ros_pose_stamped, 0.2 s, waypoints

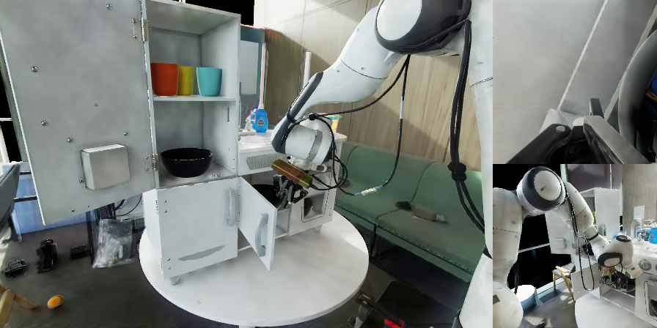R 584 -181 232, 30 8 -95, 92 23 31, 30. Camera 55 485 629, 71 -64 -29, -67 -75 3
pose: {position: {x: 0.5842, y: -0.1812, z: 0.2324}, orientation: {x: 0.607, y: 0.780, z: 0.124, w: 0.093}}
gripper: {position: 0.0302}

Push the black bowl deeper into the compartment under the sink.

pose: {position: {x: 0.5824, y: -0.1802, z: 0.2333}, orientation: {x: 0.610, y: 0.777, z: 0.124, w: 0.093}}
gripper: {position: 0.0297}
